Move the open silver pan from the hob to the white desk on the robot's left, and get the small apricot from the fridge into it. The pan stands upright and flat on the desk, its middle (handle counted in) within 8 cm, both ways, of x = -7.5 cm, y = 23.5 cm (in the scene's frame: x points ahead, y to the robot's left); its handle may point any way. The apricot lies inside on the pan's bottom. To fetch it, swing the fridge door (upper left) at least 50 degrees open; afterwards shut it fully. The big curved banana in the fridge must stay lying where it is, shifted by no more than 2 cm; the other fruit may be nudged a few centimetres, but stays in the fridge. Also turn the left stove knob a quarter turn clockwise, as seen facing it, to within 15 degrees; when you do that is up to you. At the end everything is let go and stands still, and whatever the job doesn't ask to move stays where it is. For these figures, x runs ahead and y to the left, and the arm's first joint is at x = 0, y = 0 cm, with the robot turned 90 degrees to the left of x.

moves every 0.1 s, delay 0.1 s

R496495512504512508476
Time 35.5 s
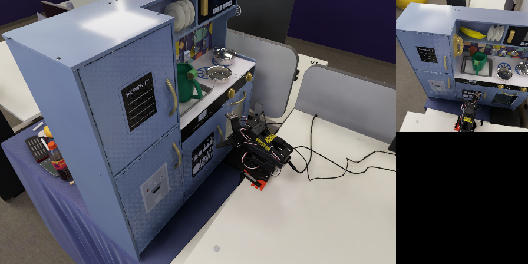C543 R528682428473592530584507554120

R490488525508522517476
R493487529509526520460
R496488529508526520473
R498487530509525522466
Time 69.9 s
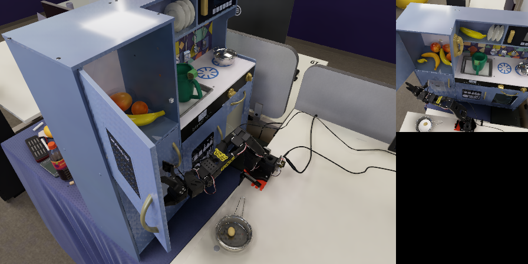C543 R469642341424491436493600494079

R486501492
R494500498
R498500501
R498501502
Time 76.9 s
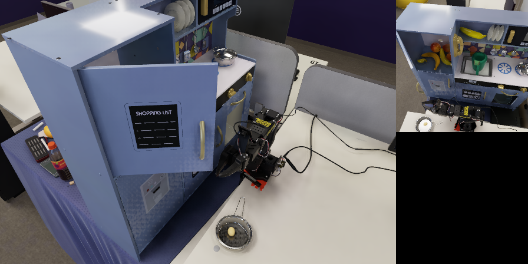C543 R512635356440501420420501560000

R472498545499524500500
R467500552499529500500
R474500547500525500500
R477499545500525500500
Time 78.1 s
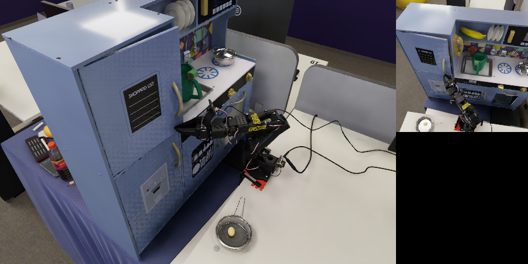C543 R482635398401501488488501599000

R487499512499505500500
R487499512500505501500
R492500508500503501500
R497500505
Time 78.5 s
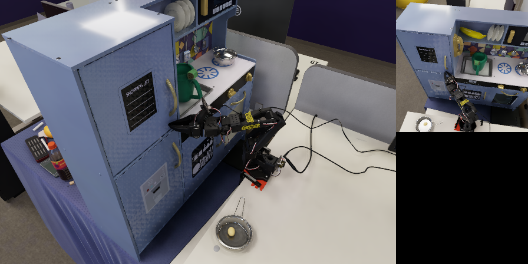C543 R478635401400501493493501600000

R497500505
R497499505
R498499505
R498500505
R497500505
R497499505
R498499505
R498500505
R497500505
R497499505
R498499505
R498500505
R513499501500500496520
R528498498500499492520
R536494496500497494535
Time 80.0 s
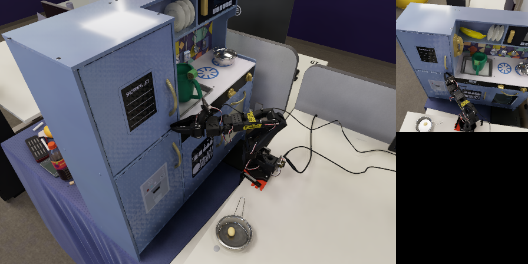C543 R481635401401507493493501600010

R536495496500497493524
R520496497499498497514
R504495500
R500497500
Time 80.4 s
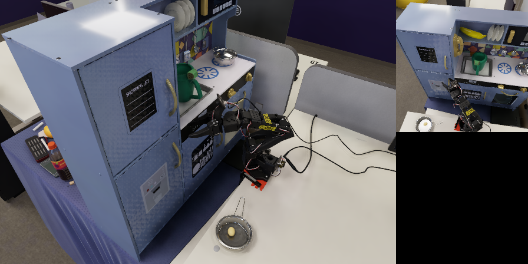C543 R492635400402516491491501600039

hold
hold
hold
hold
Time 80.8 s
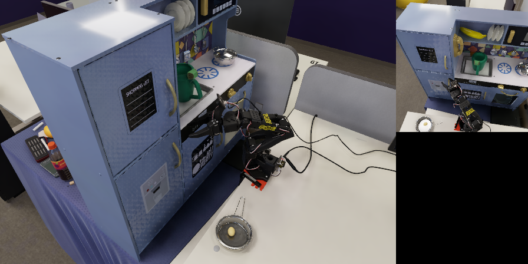C543 R492635400402516491491501600039

hold
hold
hold
hold
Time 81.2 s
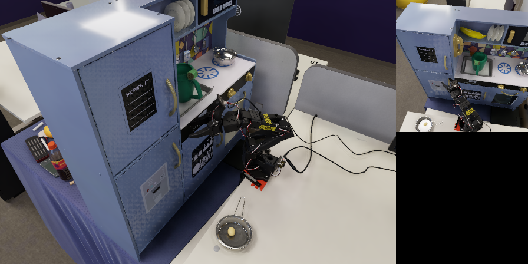C543 R492635400402516491491501600039

hold
hold
hold
hold
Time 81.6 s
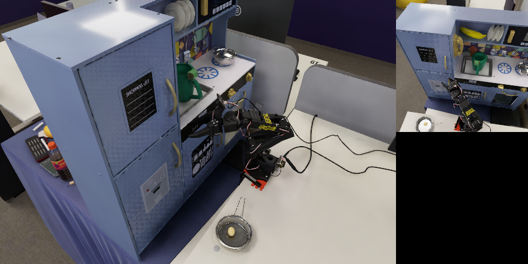C543 R492635400402516491491501600039

done
